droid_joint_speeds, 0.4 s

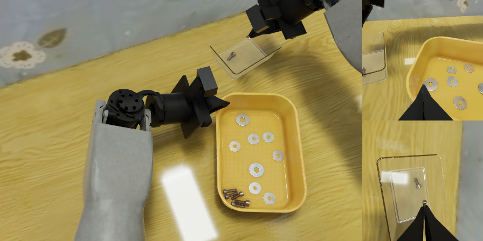R joints -6 -10 -6 96 55 3 84, 577 -256 89, 34 40 -86, 94 -8 33, 2. L joints 15 15 -34 -82 -3 2 73, 472 -109 75, -21 -89 -40, -97 23 -2, 0. Camera 263 109 662, 35 -20 -92, -50 -87 0

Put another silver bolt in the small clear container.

[-0.04, -0.09, 0.05, -0.07, -0.09, -0.07, -0.02, 1.00, 0.00, 0.00, 0.00, 0.00, 0.00, 0.00, 0.00, 1.00]
